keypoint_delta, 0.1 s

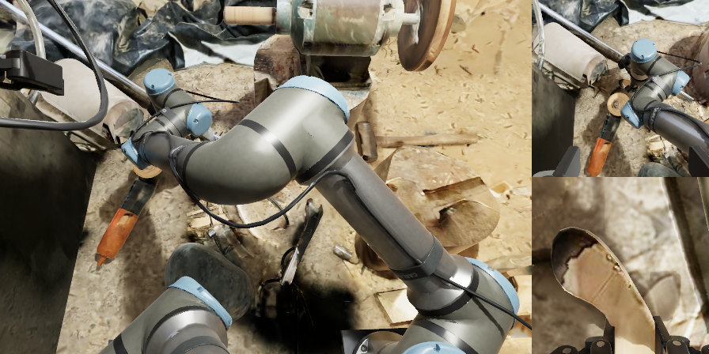R -260 923 558, 1 100 -1, 79 0 61, 33. L -306 321 285, -3 88 48, 100 3 1, 88. Camera 942, 1 90 44, 100 -1 0

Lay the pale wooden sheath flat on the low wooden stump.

R503459500526500521475500481
